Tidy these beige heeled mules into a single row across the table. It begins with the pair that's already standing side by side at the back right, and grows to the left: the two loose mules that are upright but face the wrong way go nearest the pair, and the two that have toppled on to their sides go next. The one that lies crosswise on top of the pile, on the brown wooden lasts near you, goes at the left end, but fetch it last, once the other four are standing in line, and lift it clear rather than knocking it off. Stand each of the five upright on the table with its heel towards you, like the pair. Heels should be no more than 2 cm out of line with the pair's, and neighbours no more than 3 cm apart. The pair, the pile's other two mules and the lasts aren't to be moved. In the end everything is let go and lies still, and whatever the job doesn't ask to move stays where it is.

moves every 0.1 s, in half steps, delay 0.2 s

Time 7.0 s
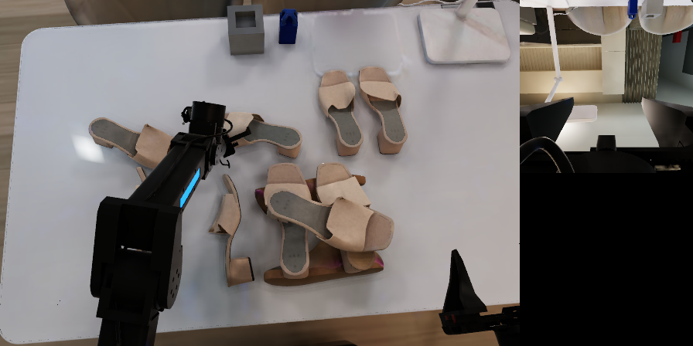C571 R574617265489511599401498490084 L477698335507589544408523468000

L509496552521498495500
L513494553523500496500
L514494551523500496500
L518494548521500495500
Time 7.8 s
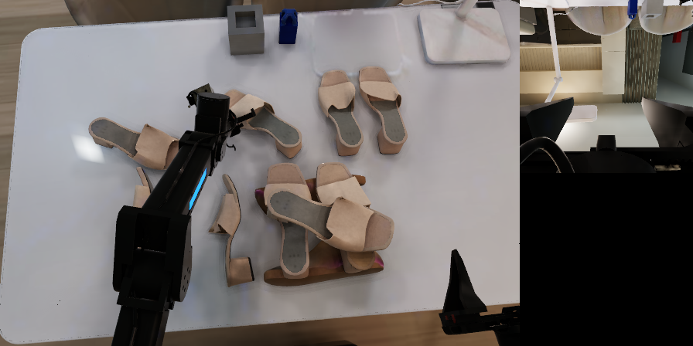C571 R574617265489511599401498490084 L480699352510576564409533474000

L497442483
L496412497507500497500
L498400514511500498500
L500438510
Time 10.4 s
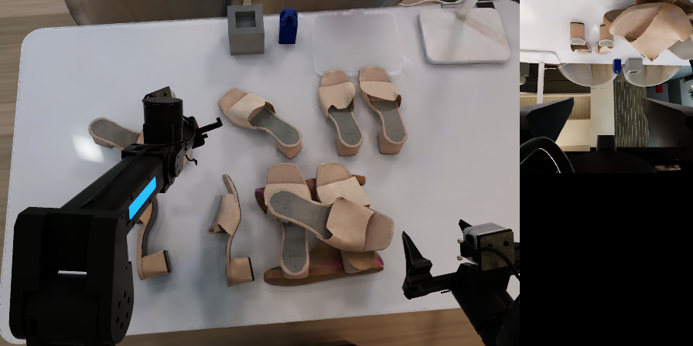C571 R562638279481554582403499478084 L458675331505579561406525476000

R424530601481480491500 L414460421496510513500
R423538597479478490500 L414462421496510513500
R424548591477476492500 L412462418494510511500
R423554586477476492500 L415464417492510511500
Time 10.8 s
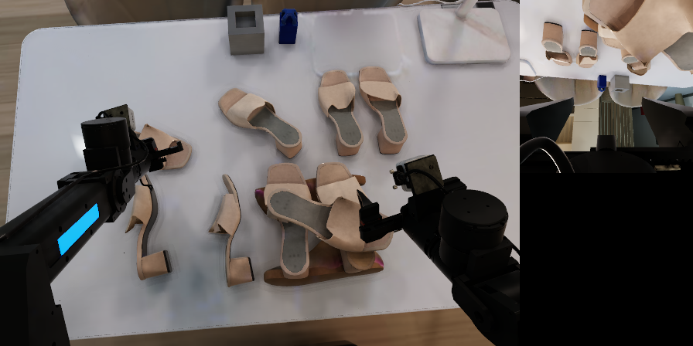C571 R550644296476565572405501467084 L443667318502581559404518480000

R425560585477476494500 L415464415492510511500
R425564583479474494500 L415466415492510511500
R428570579479474494500 L417466415492510511500
R427574575479474494500 L419466413490510511500
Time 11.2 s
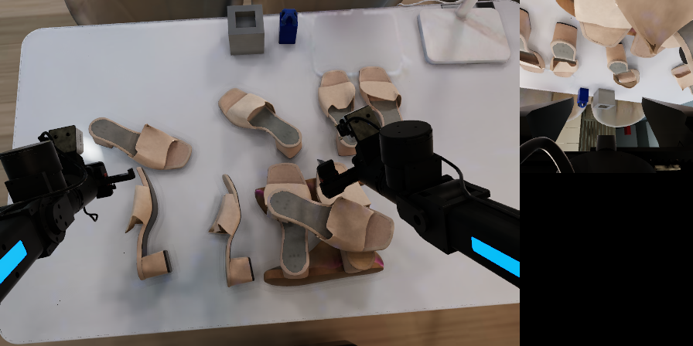C571 R536654315469576558411499455084 L425658303499582557402510483000

R429576573476474496500 L437472429493510507500
R431576572476474498500 L453480441493510505500
R444564554480478499500 L481494466496508501500
R456554533482482499500 L500500486
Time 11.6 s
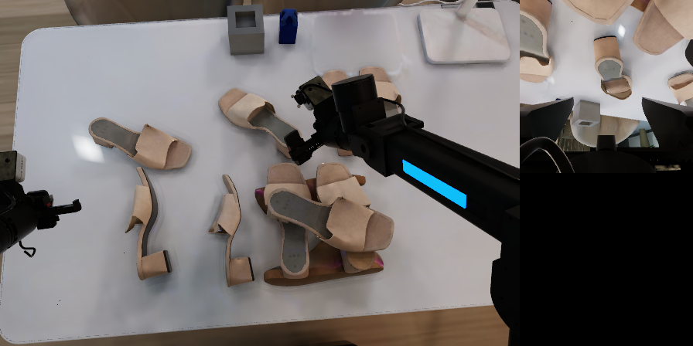C571 R522667332464582543419494442084 L409651289495584554401503486000

R474534512488488498500 L511504496
R488520496494494499500 L509504497
R493510493 L509504497
R492508497 L509502497
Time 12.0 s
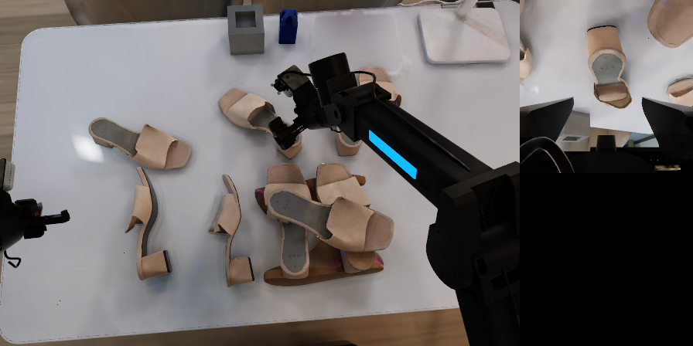C571 R516675339461586533424490436084 L407650286495585553401501489000

R492508497 L506502499
R494506499
R496506499
R496504499
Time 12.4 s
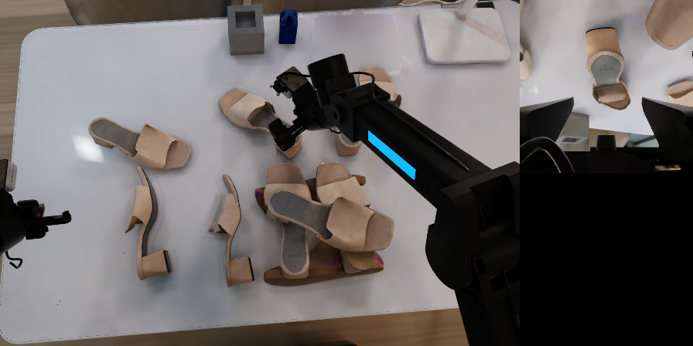C571 R515675339461586533424490436084 L407650286496585553401502489000

R498504500
hold
hold
hold
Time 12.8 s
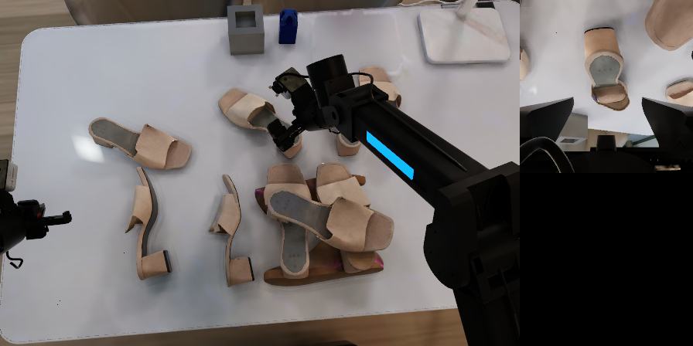C571 R515676339461586533424490436084 L408650286496585553401502489000

hold
R493530503
R487562508498500500500
R480576509
R480570513
R479552519
R479546519
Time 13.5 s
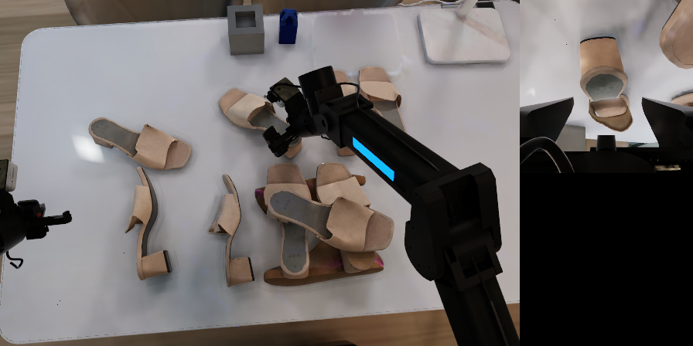C571 R511689340460586531425489435084 L408650286496585553401503489000

R490528509498502500460
R500512500498502498460
R504500503500502498460
R501496504500502500460
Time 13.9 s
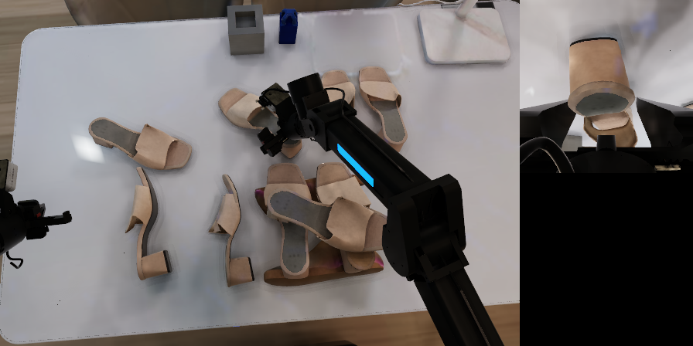C571 R509695342460586531425489435060 L408650286496585553401503489000

R501496504500502500460
R501496504502502500460
R501498504502502500460
R501474504
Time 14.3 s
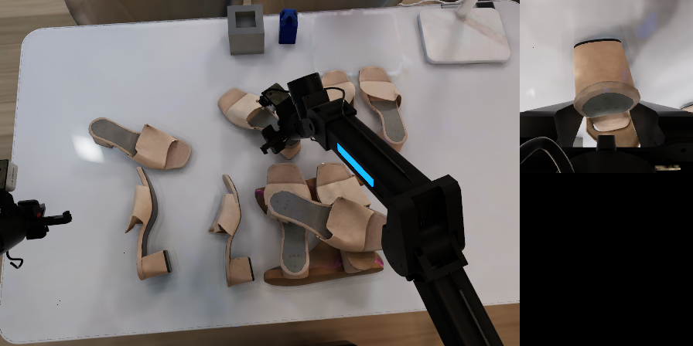C571 R509695342460587531425489435050 L408650286496585553401503489000

R502452502
R500438502
R495432507
R495458503
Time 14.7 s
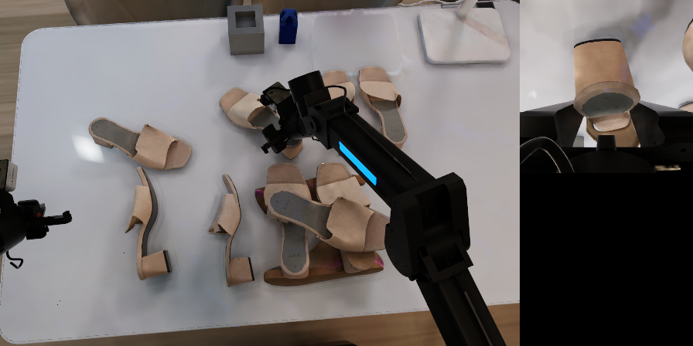C571 R510691342462587530424489436049 L408650286496585553401503489000

R496482499
R498496498
R496496499
R496494501
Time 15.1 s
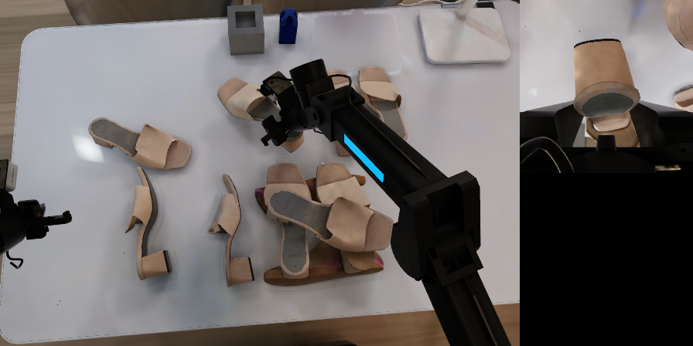C571 R509685343461587531424489436049 L408650286496585553401503489000

R496494501
R498494502
R498494502
R498494502
R498494502
R498496502
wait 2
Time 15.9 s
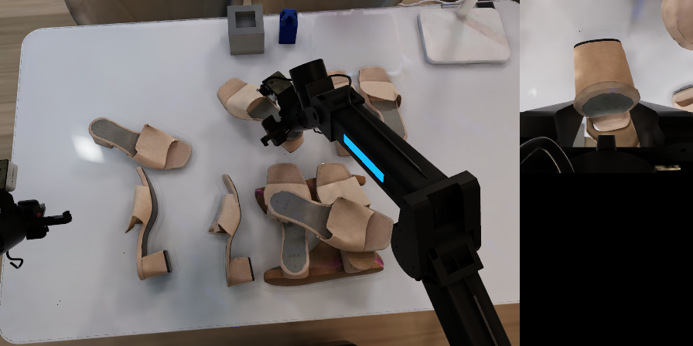C571 R509684343461587532424490436049 L408650286496585553401503489000

hold
R512502500496518499490
R525506498494536497490
R538508502497556495490
R546508506499566496490
R549508508502572498490
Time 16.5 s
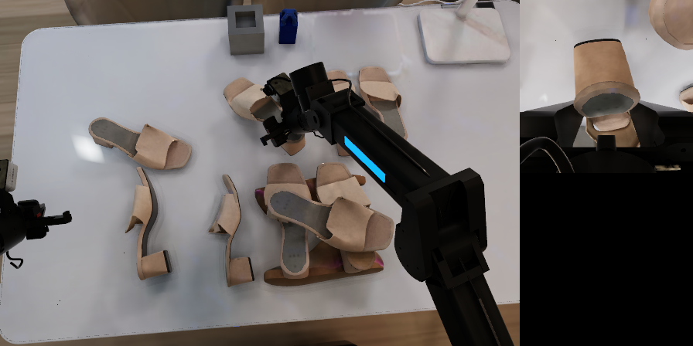C571 R513686341468588535414489451049 L408650286496585553401503489000

R551508509504574501490
R545518510506560501490
R539526509508546501490
R531534507506526499490
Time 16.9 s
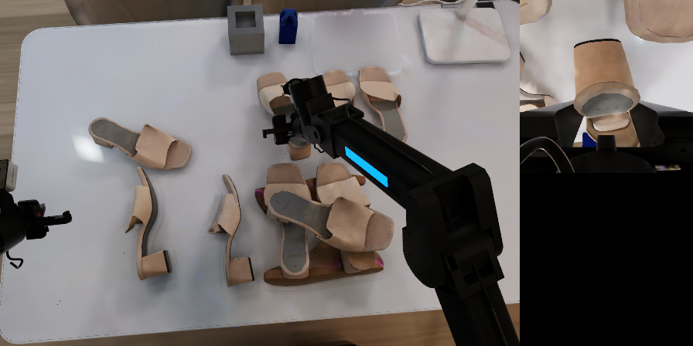C571 R520688341483588544402489486049 L408650286496585553401503489000

R525538508505514497490
R519528507503506496490
R518520501499504494490
R514508502501504494490
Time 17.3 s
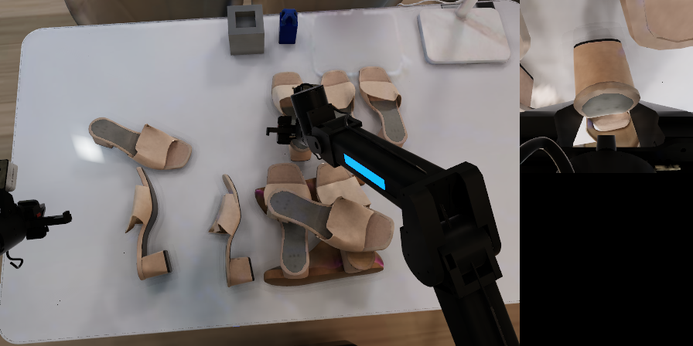C571 R523693342488587548401487500049 L408650286496585553401503489000

R513506504
R513506504
R512506504
R510506504
R508502501
